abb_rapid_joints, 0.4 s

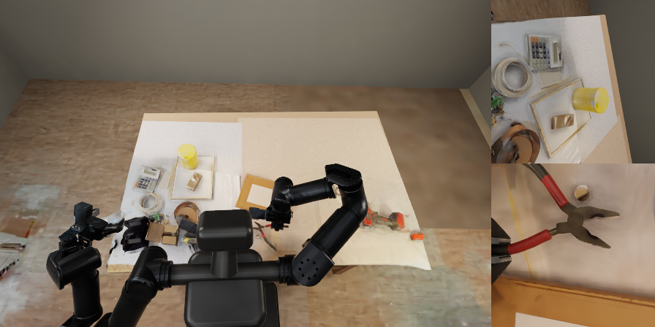R joints -101 -48 125 -134 -101 68 -31, 261 -224 61, 10 -10 -99, 97 -20 12, 11. L joints 36 28 75 -152 26 75 -68, 254 440 277, 74 -30 -60, -38 -93 0, 107. Camera -138 -41 1308, 51 -3 -86, -4 -100 2
T_ROB_R: MoveAbsJ [-100.6,-47.8,124.8,-133.8,-100.5,68.0,-31.1], vmax, fine, tool0;
T_ROB_R: g_MoveTo 11.2;
T_ROB_L: MoveAbsJ [36.1,28.4,74.9,-152.4,25.7,75.1,-68.1], vmax, fine, tool0;
T_ROB_L: g_MoveTo 106.6;

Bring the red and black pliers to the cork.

T_ROB_R: MoveAbsJ [-104.4,-52.9,129.1,-143.3,-91.5,73.8,-24.9], vmax, fine, tool0;
T_ROB_R: g_MoveTo 0.0;
